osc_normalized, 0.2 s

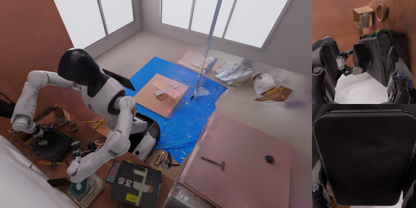R 436 -277 176, -12 13 -98, 70 71 1, 105. L 351 39 248, -55 -76 -35, 13 33 -93, 65. Camera 473 769 1278, -55 -34 -76, -53 85 0

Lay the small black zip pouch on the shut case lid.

[-0.001, 0.003, -0.025, 0.000, 0.000, 0.000, -0.06, 0.000, 0.000, 0.000, 0.000, 0.000, 0.000, -0.10]
